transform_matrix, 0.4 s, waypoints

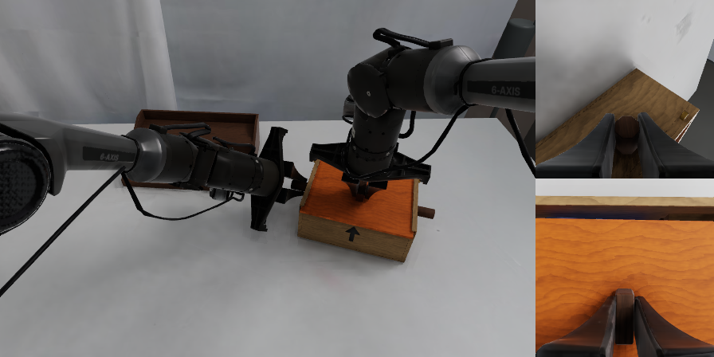R 430 -151 86, 25 -8 -96, -32 -95 0, 12. L 472 -51 54, 44 -66 -61, 67 -21 71, 16. Camera 16 -10 485, 74 1 -67, 1 -100 -1
right matrix: 0.915 -0.316 0.252 0.430 -0.305 -0.949 -0.084 -0.151 0.266 0.000 -0.964 0.086; gripper: 0.012
left matrix: 0.600 0.669 0.438 0.472 0.718 -0.210 -0.663 -0.051 -0.352 0.713 -0.607 0.054; gripper: 0.016

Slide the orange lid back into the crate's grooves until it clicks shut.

right matrix: 0.893 -0.312 0.325 0.456 -0.307 -0.949 -0.068 -0.157 0.330 -0.039 -0.943 0.098; gripper: 0.000
left matrix: 0.679 0.645 0.350 0.446 0.643 -0.293 -0.707 -0.067 -0.354 0.706 -0.614 0.046; gripper: 0.000
